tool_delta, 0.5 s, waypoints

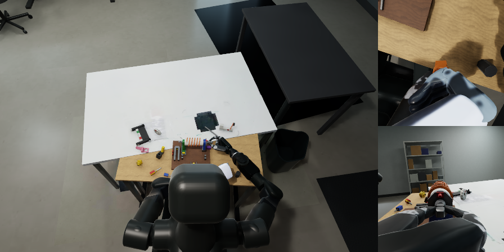R 124 1177 613, -99 -11 3, 3 7 100, 11, tips -22 109 162, -23 142 178, -27 98 112, -47 103 114, -64 103 107. L 187 1202 412, 1 100 -1, 95 -1 32, 28, tips 47 108 158, 49 161 162, 42 111 103, 62 113 95, 77 117 89. Camera 1272, 0 85 52, 100 0 0

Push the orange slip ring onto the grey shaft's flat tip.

R498499499499500501489t500500500i500500500m500500500 L521483454483476487472
